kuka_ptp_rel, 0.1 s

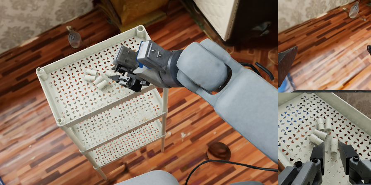R joints -49 -68 48 114 136 -31 -33, 401 -33 830, 49 52 -70, 80 -59 12, 23. L joints 40 -46 -31 -70 -14 36 48, 658 450 382, 74 -32 -59, -37 -93 3, 101. Camera -2 -5 1658, 37 -8 -92, -32 -95 -5

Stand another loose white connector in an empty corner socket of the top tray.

R: PTP_REL {A1 0.36, A2 -2.08, A3 -1.93, A4 -0.14, A5 2.43, A6 -0.10, A7 -1.36}
R: GRIP(23.6)
